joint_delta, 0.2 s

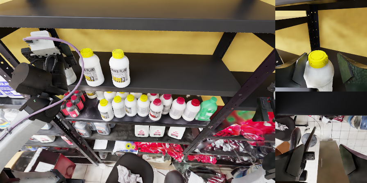R joints -36 98 124 -93 -16 -33, 275 -563 195, 46 1 -89, 1 -100 -1, 87. L joints -30 79 94 18 -50 28, 372 346 460, 85 39 35, 43 -90 -3, 75. Camera -49 9 703, 68 3 -74, 5 -100 0

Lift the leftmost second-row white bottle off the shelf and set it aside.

L549453484381648378501
